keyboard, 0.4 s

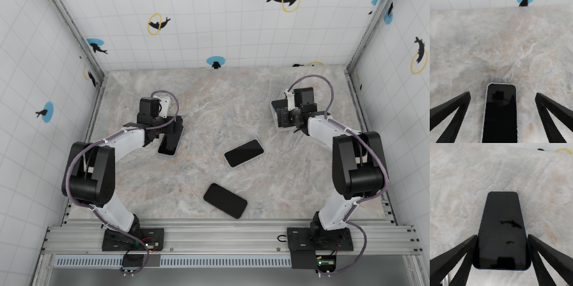R 236 866 604, -9 76 64, 99 -2 16, 71. L -218 864 592, 20 72 67, 97 -7 -21, 92. Camera 951, -4 87 49, 100 5 0

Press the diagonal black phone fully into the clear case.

R> x42
